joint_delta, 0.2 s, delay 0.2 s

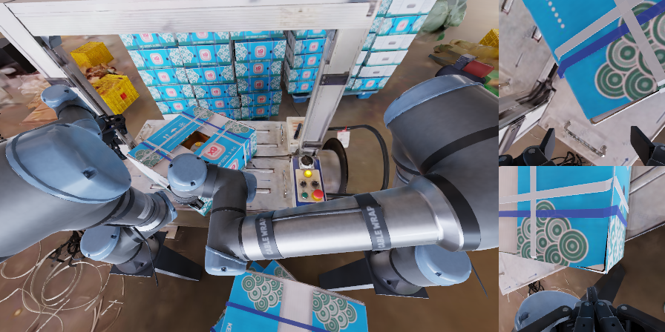R joints 4 -116 -89 -44 76 117, 146 268 192, 21 37 -90, -39 -82 -43, 0. L joints -46 -69 -132 -58 87 101, 366 619 190, 17 9 -98, -83 -52 -20, 87. Camera -115 3 757, 59 7 -80, 7 -100 -4

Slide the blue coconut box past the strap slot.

R496483475541502497499 L495476462562501495501
